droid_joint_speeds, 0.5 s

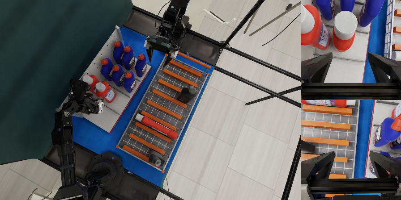R joints 5 -31 22 0 62 0, -23 -153 314, -4 61 -79, 100 8 1, 62. L joints 38 -14 15 -26 64 39, 169 122 274, -4 -58 -81, -99 -7 10, 62. Camera -139 164 1029, 9 -19 -98, -90 -44 0

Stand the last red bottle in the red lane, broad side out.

[0.00, 0.00, 0.00, 0.00, 0.00, 0.00, 0.01, -0.34, 0.02, 0.00, 0.24, 0.20, -1.02, 0.01]
